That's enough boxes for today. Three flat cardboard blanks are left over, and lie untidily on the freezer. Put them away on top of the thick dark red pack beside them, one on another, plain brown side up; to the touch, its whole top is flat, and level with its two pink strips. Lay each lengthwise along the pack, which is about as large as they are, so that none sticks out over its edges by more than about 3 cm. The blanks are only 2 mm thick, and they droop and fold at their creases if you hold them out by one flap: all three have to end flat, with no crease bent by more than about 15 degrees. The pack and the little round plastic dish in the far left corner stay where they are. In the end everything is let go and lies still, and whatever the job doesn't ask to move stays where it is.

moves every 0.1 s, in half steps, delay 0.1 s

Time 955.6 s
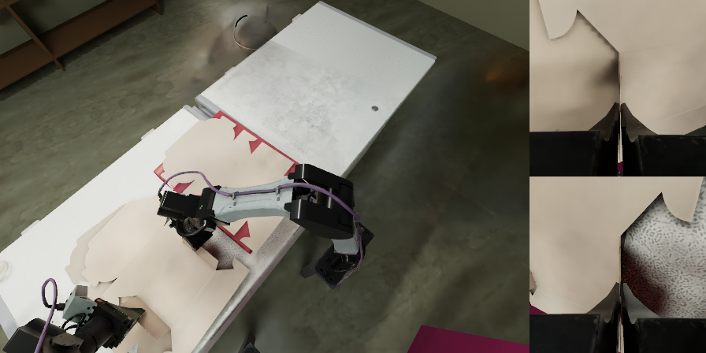C565 R449686280453587485555542572002 L420686241506588547555458572001

R499498504
R497498503
R497498503
R497498503
R497498503
R497498503
R497498503
R497498503
R497488503 L500492497
R497478503 L500482497
R497456503 L499458499
R494434503 L496436502
R494410503 L493410502
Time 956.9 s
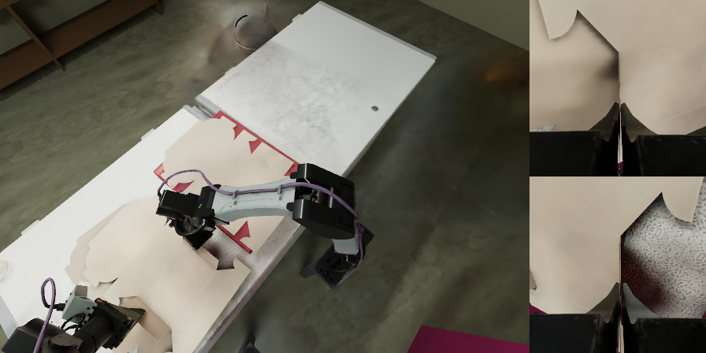C565 R449680280453587485555542572002 L420680242506588547555458572002

R497396503 L494394500
R503398500 L501394499
R510406498 L507400495
R514444497498500493499 L514436494497500494500
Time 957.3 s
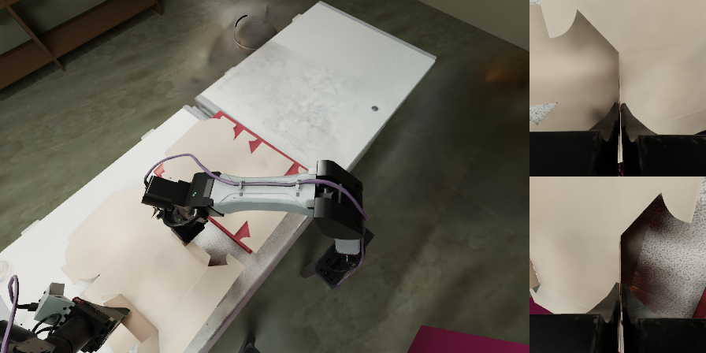C565 R447664281450586486554543572002 L417665242503588548557459572001

R515478495497500492499 L514468494497500494500
R514500497498500493499 L514492494495500493500
R508504497 L507496495
L501496496
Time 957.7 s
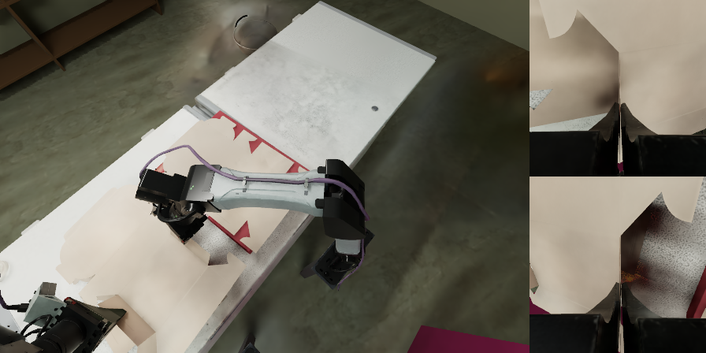C565 R449661281453587486555541572002 L420662242505588547555458572001

L497496497
L497496497
L496498499
hold
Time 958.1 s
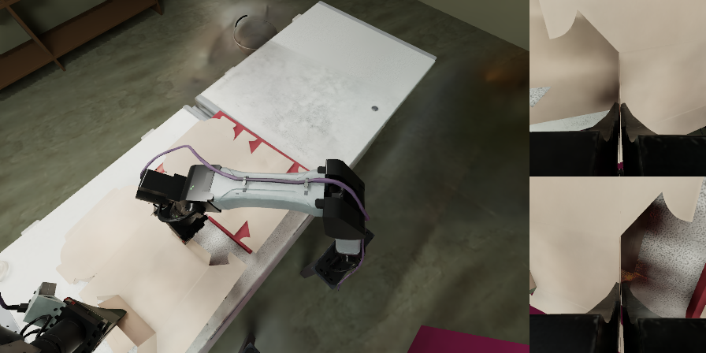C565 R449662281453587486555541572002 L420661242505588547555458572001

L496504499
L497504500
L497504500
L496504499
L497504500
R508490512 L508496512
R520482526 L520486526
R537478548 L536482549
R552476567 L550480564
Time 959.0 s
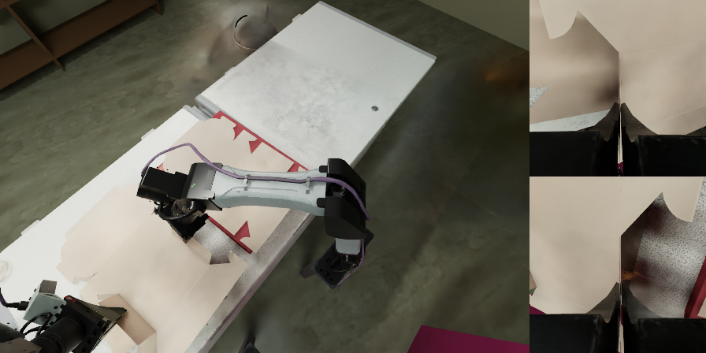C565 R451660284453587486556542571002 L421660245506588547556458572002

R552482564 L552478559
R551494563501498499499 L555482556501496501499
R551502563 L558488556
R549508559 L557494553
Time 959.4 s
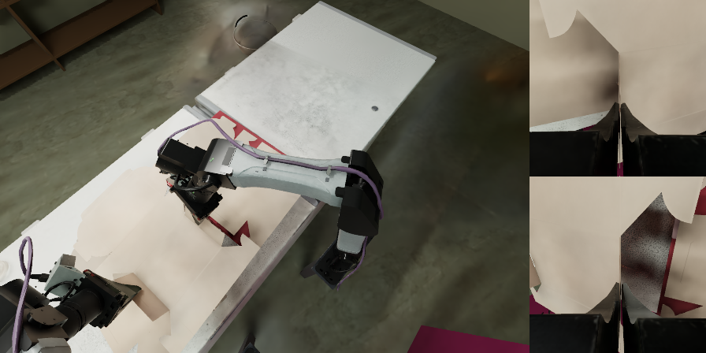C565 R459656294453587486557542571002 L429657256507588547557458571002

R554510563 L560502555
R555510564 L563506555
R549508559 L557506550
R551508560 L559506551
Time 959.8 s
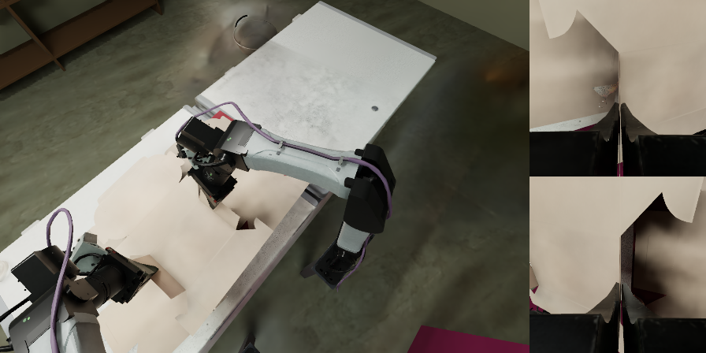C565 R468657305454588487558541570002 L438658267507588547557458570001

R551508563 L559504554
R549510559 L557506550
R551510560 L557508553
R552512561 L558512556
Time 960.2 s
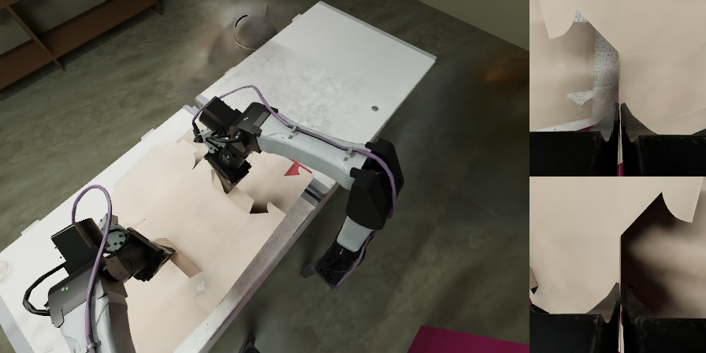C565 R476657315453587486557542571002 L446657277506588548557458570001

R546512559 L553514551
R548512563499500501499 L553516557496498499500
R547512567 L554514560
R541512565 L548512557
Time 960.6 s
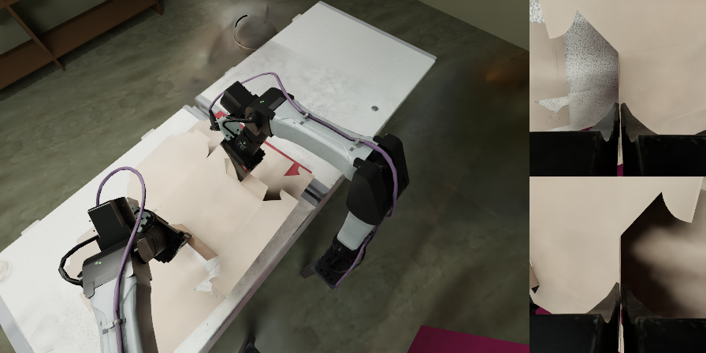C565 R486657325453587486558542570002 L455658287506588548558458570001

R541516568 L549516559
R536520571 L549520559496496499500
R533524568 L545522555496494499500
R531532564 L543530550496494499500
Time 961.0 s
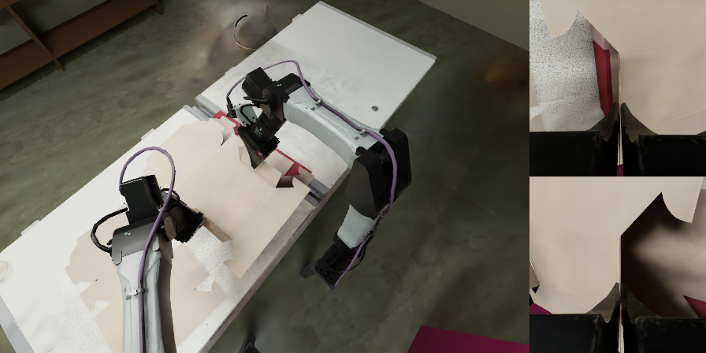C565 R495658335453587488559542569002 L463659297507587548559457569002

R525536556500494503499 L539534541496494499499
R519536550 L533534535496496499499
R513534545 L525532531496496499499
R507530539499496504499 L521528525496496499499
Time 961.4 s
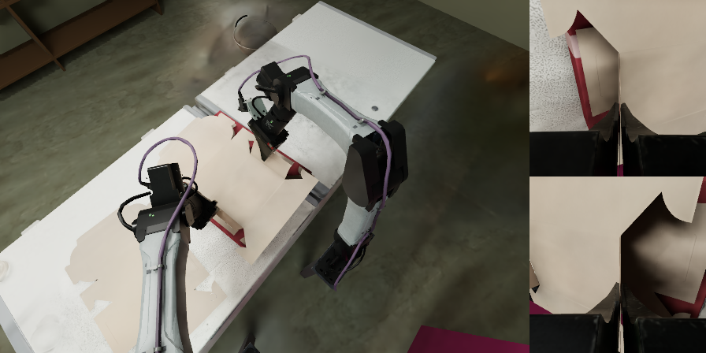C565 R501662341454588487560541569002 L469663304508588548559457569002

R503528535499494504499 L516526521497494500499
R499526531500494506499 L513524515497494500499
R497524530500494506499 L511522515496494502499
R496524529500496506499 L509524514496496502499
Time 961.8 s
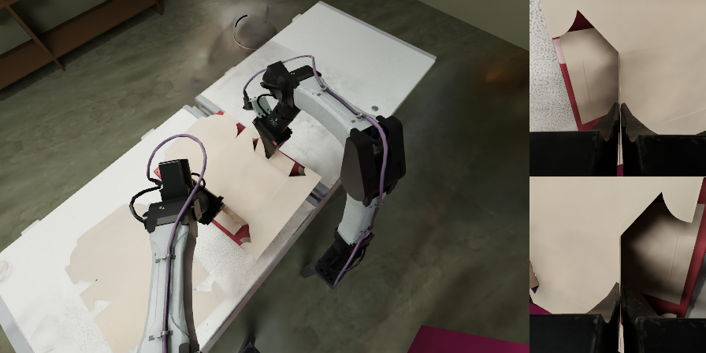C565 R503664344454588487560541569002 L471665307508588547558457569002

R496526529499496504499 L509524514
R494526527499496504499 L508524512
R493524526500496506499 L506520511
R490518523500496506499 L503516508
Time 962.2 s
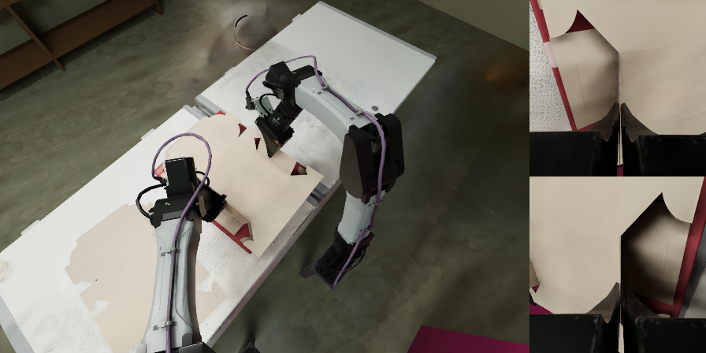C565 R504665345454588486560542569002 L473667308508588546558458570002

R488516522500496506499 L500512506
R485516519500496506499 L500512503
R485516519500496506499 L500512503
R485516519500496506499 L500512503
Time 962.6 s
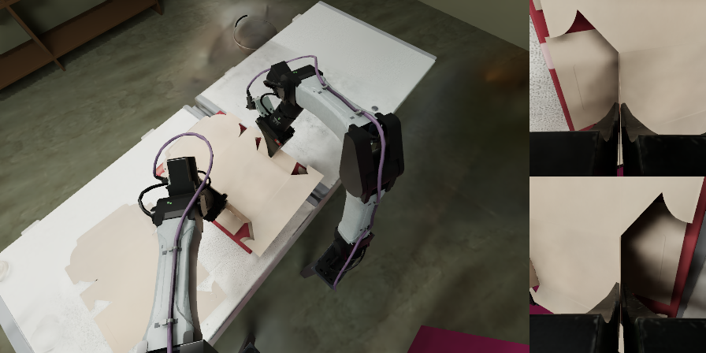C565 R504666346454588486559542569002 L473667309507588547558458570002

R488514516 L500512503
R492506512 L503510500
R495500509 L504506498
R497498506 L503504497
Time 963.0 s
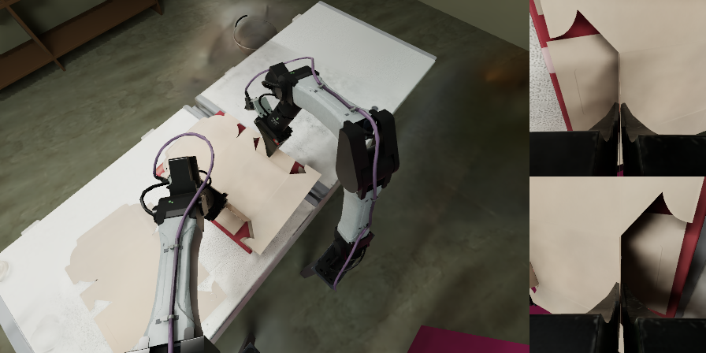C565 R503668347453587485557543570002 L472668310506588547557459571002

R496498504 L504504496
L504504493
L504504493
L504504493
L504504493
L504504493
L504504493
L504504493
R489504506 L496506499
R482508508 L486510503
R478508509 L482510508
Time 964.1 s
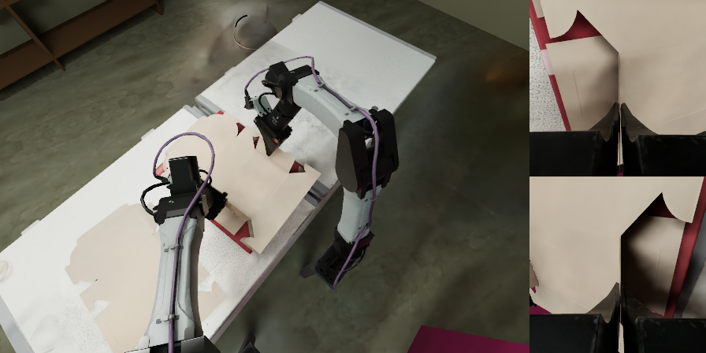C565 R503668348453587485557543570002 L472668310505588547557459571002

R479506508 L486508506
R483506506 L489504506
R487508505 L493502505
R490510505 L493502505
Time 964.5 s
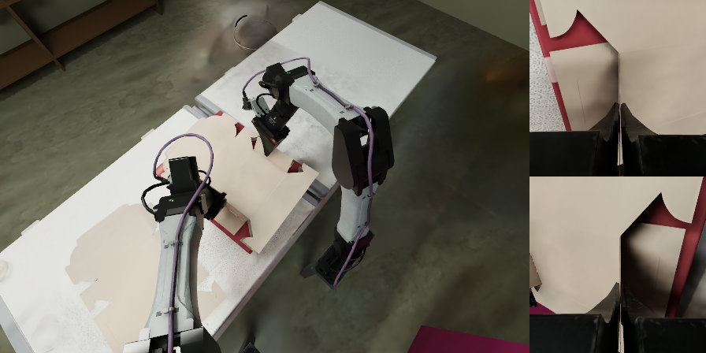C565 R502669349453587484557543570002 L471671311505588546557459572002

R490514502 L494508503
R492520500 L496514499
R493522496 L497516497
R495522493 L500516494
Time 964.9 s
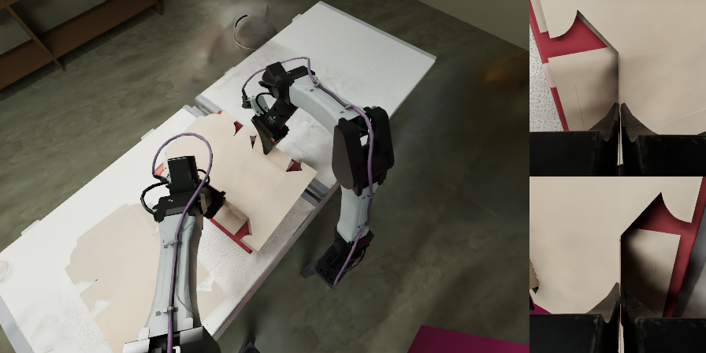C565 R501670350452587486556542571002 L470670312505588548557458571002

R497518492 L500516492497506497499
R497516492 L500514492497506497499
R497514492 L500514492497506497499
R495514490 L500514492496506499499
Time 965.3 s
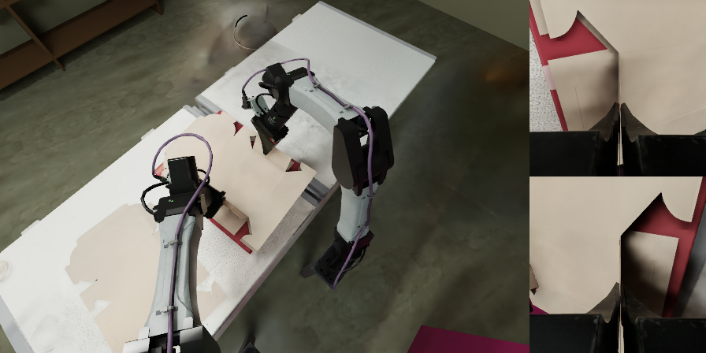C565 R501671350452586487556542571002 L470671312504587548557458571002

R497512492 L501512493497504497499
R498508493 L501508493
R501504496 L504504496
L506500497
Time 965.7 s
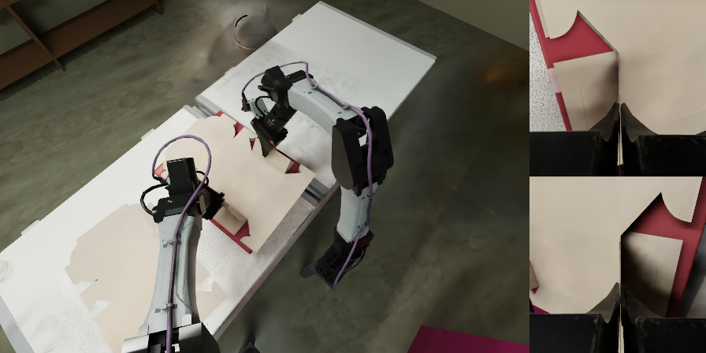C565 R500672349452587486557543570002 L469673311505588547557459571002

L504498498
L504500498
L504498498
L504500498
L504500498
L504498498
L504500498
hold
R500504500
R500510500
R500510500501500499531 L501502499500502500532
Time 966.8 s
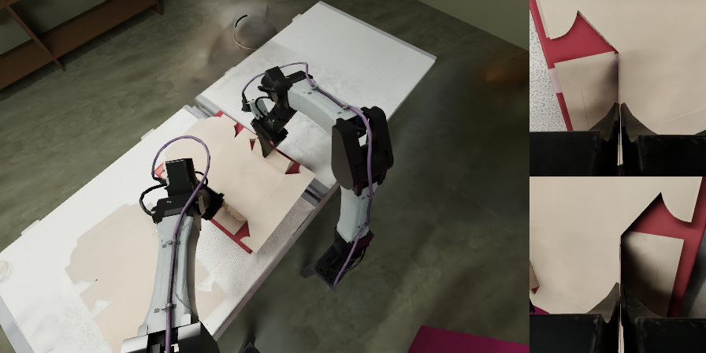C565 R500673349452587486557543570002 L469673311506588547557458571001

R500506500501500499531 L500500500499500501532
R501502496499498499522 L497498506501498501522
R506502484494498497500 L492490520509496502500
R508502480491496498500 L493488523509496502500
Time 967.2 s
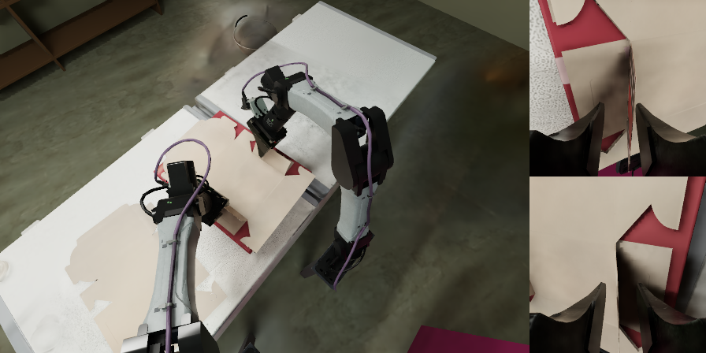C565 R499673352451587491558541570032 L470674308508590542558461571032

R507502477491496498500 L493488523509496502500
R507502477491496498500 L494488522509496502500
R512472487493496499500 L486464515509496502500
R518442498493496499500 L479442505509496502500
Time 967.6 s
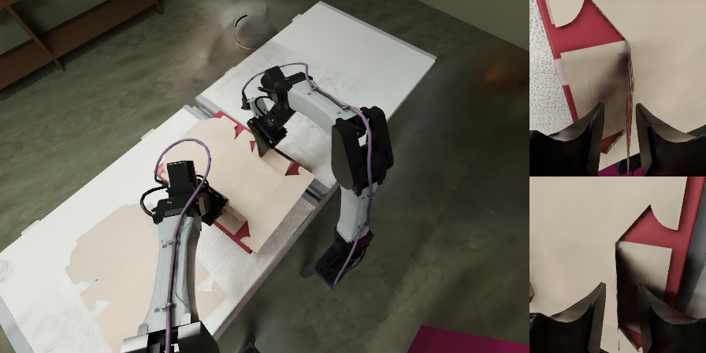C565 R500674351452587489559541569032 L470674308508590543559461571032

R520426508499496499508 L477428495504496504508
R522424517503496500508 L481424480499496504508
R526446502511496488513 L485432470485498513513
R528462493520496475509 L490440464473500524509
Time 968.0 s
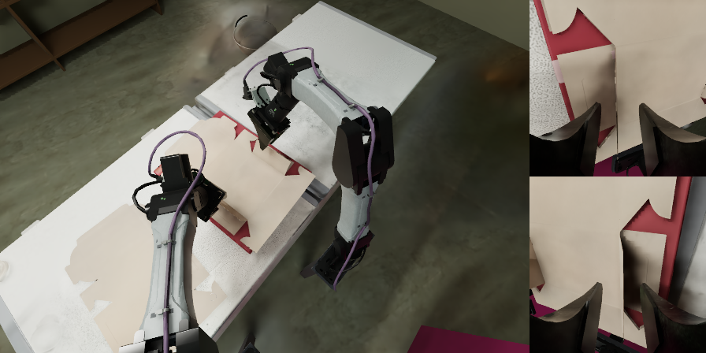C565 R502663354452587491559539570042 L469666310507589545558460571043

R529472492531496469513 L491454462463500531513
R527466495541498467509 L495486455452500535509
R522464496534498477505 L498516446453500528505
R520468505536502479507 L495522441452498529507
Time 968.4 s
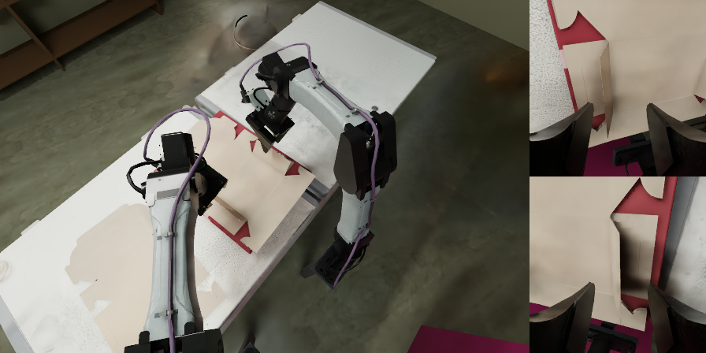C565 R505662351467595499561522576055 L469659311495593535563475574055

R519478509540504477506 L491514445453496530507
R514488508540504477500 L490506461460498531500
R503486508539502481500 L494510465463498529500
R499480518532504492500 L491510459470496521500
